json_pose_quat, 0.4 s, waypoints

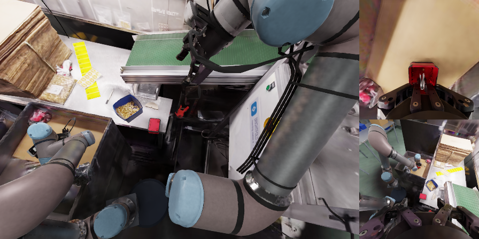R 380 -119 639, 9 43 -90, 99 -9 6, 88. L 442 558 30, 8 32 -94, -99 -11 -12, 12. Camera 80 2 980, 38 -21 -90, -24 -96 12
{"right": {"position": [0.380, -0.119, 0.639], "rotation": [0.132, -0.714, -0.662, -0.185], "gripper": 0.088}, "left": {"position": [0.442, 0.558, 0.030], "rotation": [0.149, -0.740, 0.652, 0.079], "gripper": 0.012}}

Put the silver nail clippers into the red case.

{"left": {"gripper": 0.035}}
